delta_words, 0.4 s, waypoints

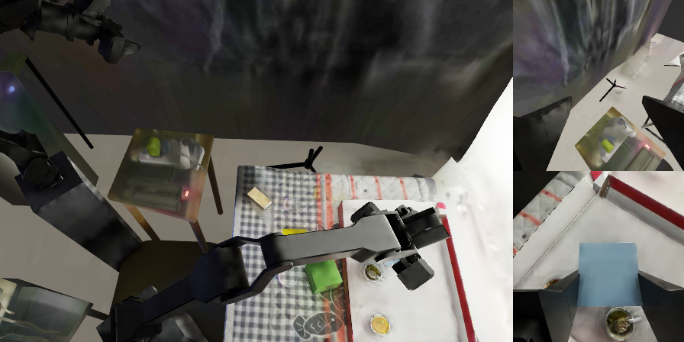R 311 726 243, 45 84 28, 53 0 -85, 49. L -307 500 672, 60 63 50, 63 1 -78, 86. Camera 790, 0 86 52, 100 0 0

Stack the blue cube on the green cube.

R left 51 up 62 near 19 cw 6 close 42 L right 0
